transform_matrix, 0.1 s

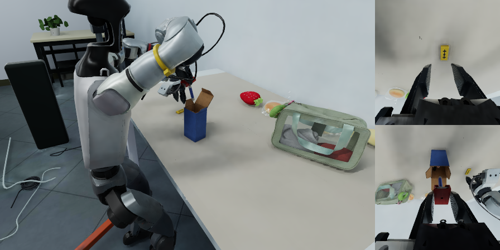R 254 -1 239, 42 14 -90, -28 96 2, 29. L 329 218 66, 20 4 -98, -29 96 -2, 39. Camera -60 -638 483, 38 77 -50, 90 -45 0
right matrix: -0.865 -0.278 0.417 0.254 -0.242 0.960 0.139 -0.001 -0.439 0.019 -0.898 0.239; gripper: 0.029
left matrix: -0.936 -0.287 0.204 0.329 -0.285 0.958 0.039 0.218 -0.206 -0.022 -0.978 0.066; gripper: 0.039

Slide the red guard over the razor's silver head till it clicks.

right matrix: -0.855 -0.260 0.448 0.259 -0.234 0.965 0.114 0.001 -0.462 -0.007 -0.887 0.238; gripper: 0.000
left matrix: -0.937 -0.297 0.183 0.325 -0.290 0.955 0.062 0.224 -0.193 0.005 -0.981 0.062
